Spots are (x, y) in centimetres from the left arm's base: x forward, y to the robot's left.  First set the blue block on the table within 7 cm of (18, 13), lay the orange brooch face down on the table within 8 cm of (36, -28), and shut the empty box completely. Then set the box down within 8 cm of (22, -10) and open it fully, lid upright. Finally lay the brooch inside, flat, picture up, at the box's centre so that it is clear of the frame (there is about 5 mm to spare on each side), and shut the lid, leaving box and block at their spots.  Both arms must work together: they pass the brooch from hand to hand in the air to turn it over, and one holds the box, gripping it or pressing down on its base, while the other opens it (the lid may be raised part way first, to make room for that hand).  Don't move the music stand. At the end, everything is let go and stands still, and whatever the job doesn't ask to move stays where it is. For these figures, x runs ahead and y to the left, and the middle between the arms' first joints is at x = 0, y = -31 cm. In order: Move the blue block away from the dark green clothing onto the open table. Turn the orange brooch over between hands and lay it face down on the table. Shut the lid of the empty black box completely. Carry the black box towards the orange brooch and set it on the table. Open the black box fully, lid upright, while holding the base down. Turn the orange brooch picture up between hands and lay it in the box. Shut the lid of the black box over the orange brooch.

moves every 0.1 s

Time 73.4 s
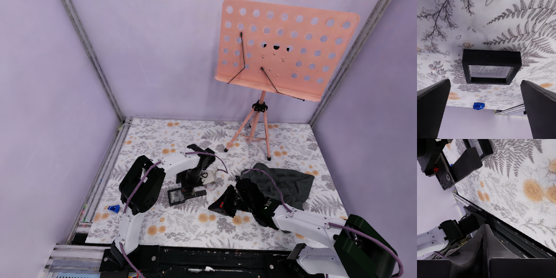C550 R507690323428558537552581473000 L475708346479598495531502405084

L509515503499502497500
L508513502
L506513499498499498500
L503514495496498499500
L502515493496498500500
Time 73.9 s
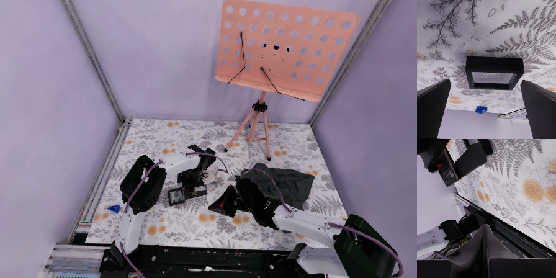C550 R507690323428558537552581473000 L476709347480598496530502405084

L502514493496498500500
L503512493496498500500
L504511495497498499500
L504510495497498499500
L504509495497498499500
L504509495497498499500
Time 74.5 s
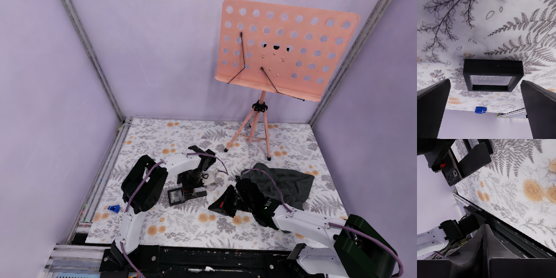C550 R507690323428558537552581473000 L476711347479598495530501405084

L503509496497498499500
L503506497
L503504498
L503504498
L503504498
L503504498
L503504498
L503504498
L503504498
L503504499
L503504499
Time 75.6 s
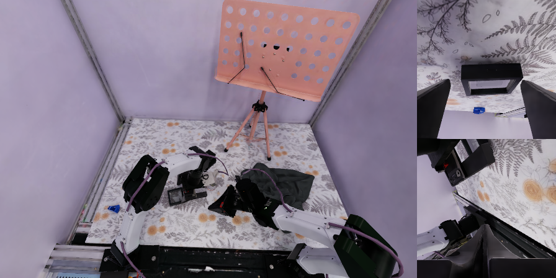C550 R507690323428558537552581473000 L476712346479597494530500405084

L502504499
L502504500
L502503500
L502503501
L502503501
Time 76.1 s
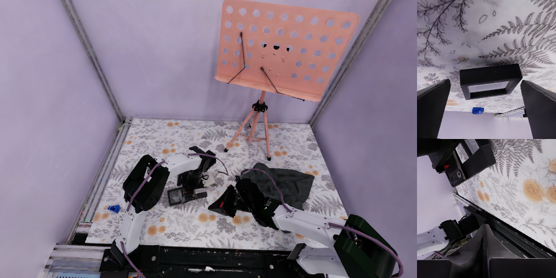C550 R507690323428558537552581473000 L476712345479597492531499405084

L502503502
L502503502
L502503502
L502503502
L502503502
L502503502
L502499501
L503496500
L503495498501501499500
L504495496501502499500
L504495497501503499500
L504495497501503499500
L501495499
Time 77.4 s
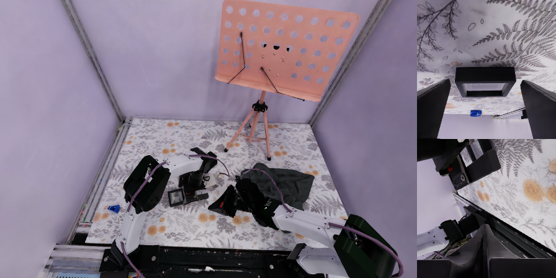C550 R507690323428558537552581473000 L478713344481598491530497405084

L498495501
L495497502502502502500
L495498502502502502500
L494497502502502502500
L494496502502502502500
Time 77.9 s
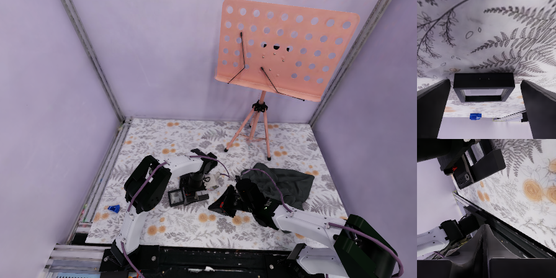C550 R507690323428558537552581473000 L478714343481598491530497405084

L495494503502502502500
L495492503502502502500
L495492503502502502500
L495492503502502502500
L495491503502501502500
L495492502502501502500
L496492502
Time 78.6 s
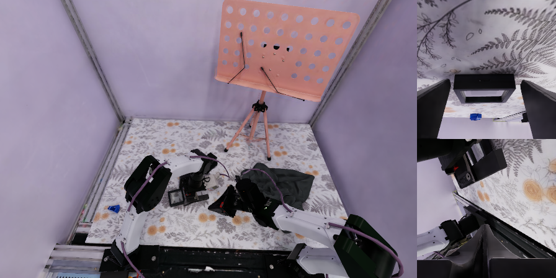C550 R507690323428558537552581473000 L478715344481598491530497405084

L496492502
L497493501
L499493501
L500494502
L501495502
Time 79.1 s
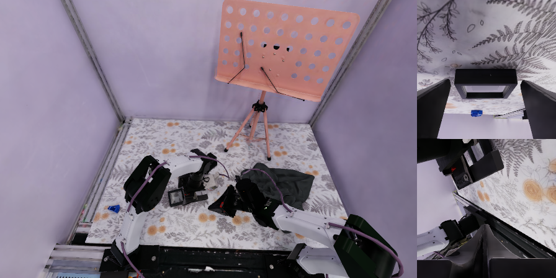C550 R507690323428558537552581473000 L477713344479597492530499404084

L501497502
hold
hold
hold
hold
L501501500500500500460
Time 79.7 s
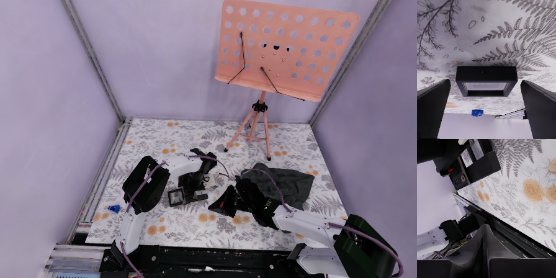C550 R507690323428558537552581473000 L477713344480598493529499404084

L501501500500500500460
L501501500500500500460
L501501500500500500460
L501501501500500500460
L501501501500500500460
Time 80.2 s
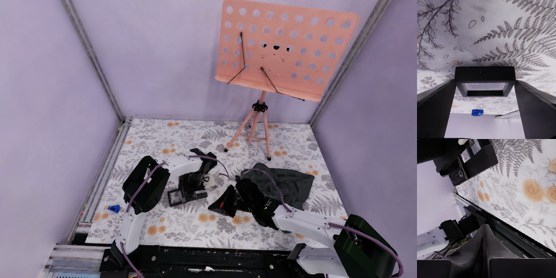C550 R507690323428558537552581473000 L477713344480598493529499404070

L507500500500501494490
L512499500499502488490
L513494500501503482490
L514490500504503476490
R494500508502502501500 L511487501506502473490
R488500516503504502500 L509486503507501472490
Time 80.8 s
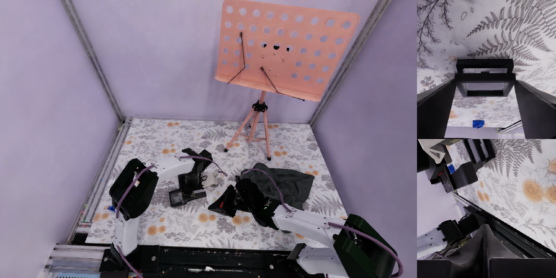C550 R507690323428559537552581472000 L479709343497600496526497403070

R477506524504505502500 L508488504507502474490
R468507530504505503500 L507491503507502475490
R465500530506504505500 L508495503505502479490
R461497532507503506500 L507496502505502480490
R460497532507503506500 L508495504505502480490
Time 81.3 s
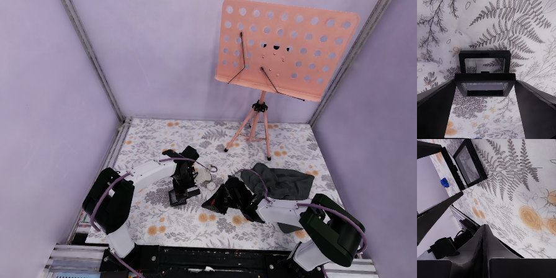C550 R499700330431561538553579469000 L477704342520598502525497403070

R461498530506502505500 L506495502505502481490
R462502527505502504500 L504494502505501482490
R466501524505501504500 L504494503505501483490
R467500522505501504500 L504496502505501485490
R473498518504501504500 L505498503504501487490
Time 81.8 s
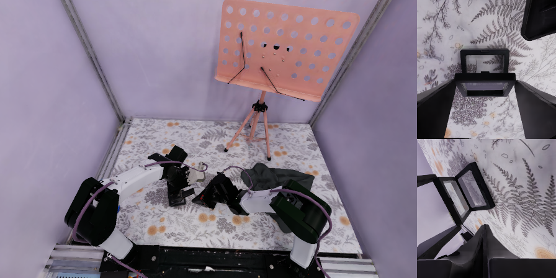C550 R489707337431561538553579469000 L475702342534594507525498403070

R477496515504501504500 L504499503503500490490
R480495512504501504500 L504500503502500492490
R480495512504500503500 L502501503502499494490
R482495511504500503500 L502502502501499495490
R483495510504500503500 L502502501501499495490
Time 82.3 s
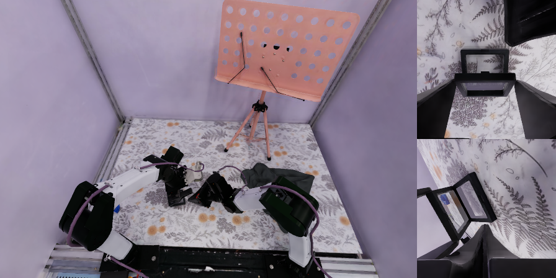C550 R485709339430561538553579470000 L474701342537592508526498403070

R485493509504500503500 L502502502501499495490
R486494507503500503500 L501503502501498497490
R485494506503499502500 L500503503501498498490
R486494506503499502500 L499503503
R487493505503499502500 L499503503
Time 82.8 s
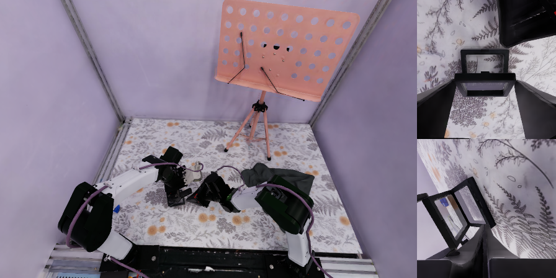C550 R483711340430561537553579470000 L474701342537592509527498404070

R490493504502500502500 L500503503
R491492504502500502500 L500503503
R491492504503500502500 L501503502
R491492504503500502500 L501503503
R491492504503500502500 L501502502
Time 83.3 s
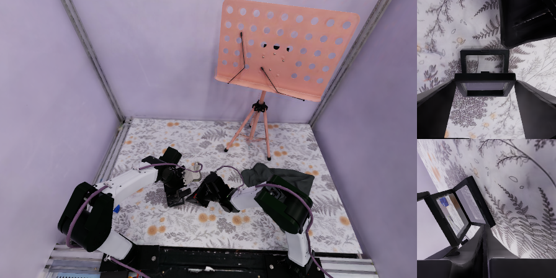C550 R482711340430561537553579470000 L473702342537592509528499404070

R492492505502500502500 L502500502
R495494505 L503499501
R498497504 L503499500
L502499499
L502499499
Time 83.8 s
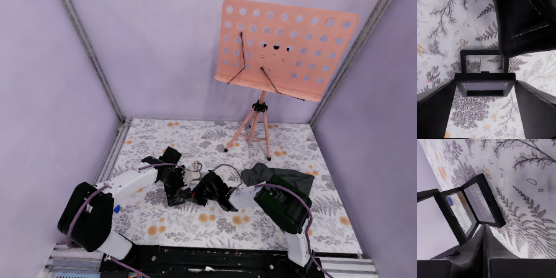C550 R480709341429559538552581472000 L473702343538592510528499404070

hold
hold
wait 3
R500499502501502500500
R498499504501504500500
R495500502501504501500
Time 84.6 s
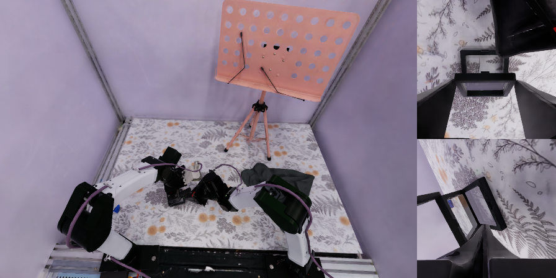C550 R480709342429559539551581472000 L473702343539592510528499404070

R492502500501502502500
R492509496
R493514495501498502500
R496514495500498501500
R499512496
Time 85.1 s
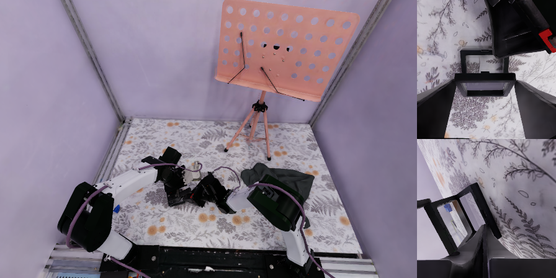C550 R478713342429557541549582471000 L473702343539592510528499404070

R501508495499498499500
R502509493498498498500
R503509493498498497500
R503509493498498497500
R503509493498498497500
R503509493498498497500
R503509493498498497500 L506497500501502495490
R503509493498498497500 L511495499502505490490
R503509493498499497500 L511492498504506484490
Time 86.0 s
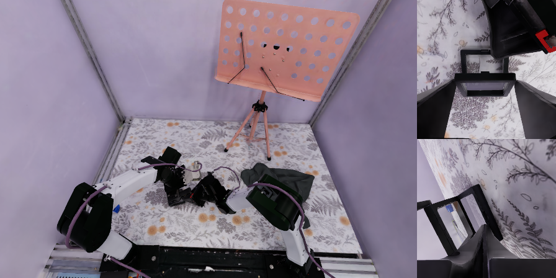C550 R478713343428556541549583472000 L473701343540591511528499404070

R503509494498499497500 L510490498506507479490
R503509494498499497500 L507490497507507476490
R504509494498499497500 L506490496508507474490
R504508495498499497500 L505490496508507474490
R504508495498499497500 L504490495509507474490
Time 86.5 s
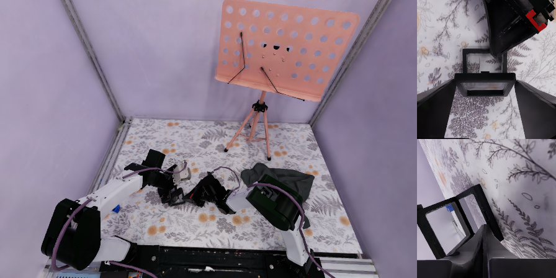C550 R478713342428556541549583472000 L471698342560579516527499404070

R504508495498499497500 L504490495509507475490
R504508495498499497500 L503490495509507475490
R504508495498499497500 L502490495510507475490
R504508496498500497500 L501489495511507475490
R504507497 L500490495511506475490
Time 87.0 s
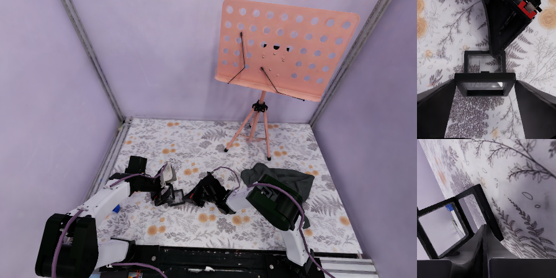C550 R478713342428556541549583472000 L467696341576562520526499404070

R503507497 L499490495511506475490
R504507497 L499491494512506475490
R503506497 L498491493512505476490
R504507497 L497493493512505476490
R504507498 L496494494512504476490
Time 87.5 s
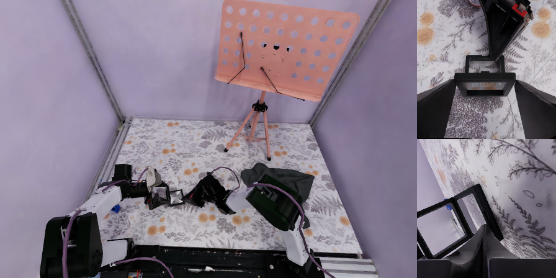C550 R477713342427556540549583473000 L463694339589539525527500404070

R504507498 L495497496511503478490
R504507499 L495497497511502480490
R504506499 L497495498510501484490
R504506500 L498495499507501488490
R504505500 L499496500505500492490
